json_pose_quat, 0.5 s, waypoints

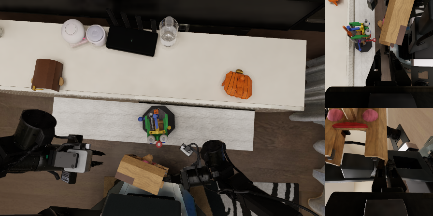R 192 -58 227, -27 96 -10, -15 -14 -98, 4. L 268 116 354, -11 -71 -70, -99 1 14, 17. Camera 384 -34 870, 5 1 -100, 8 -100 -1
{"right": {"position": [0.192, -0.058, 0.227], "rotation": [0.656, -0.739, -0.033, 0.151], "gripper": 0.004}, "left": {"position": [0.268, 0.116, 0.354], "rotation": [0.318, 0.668, -0.635, 0.222], "gripper": 0.017}}

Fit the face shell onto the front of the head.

{"right": {"rotation": [0.655, -0.740, -0.033, 0.151], "gripper": 0.000}, "left": {"position": [0.271, 0.084, 0.282], "rotation": [0.296, 0.584, -0.737, 0.167], "gripper": 0.016}}
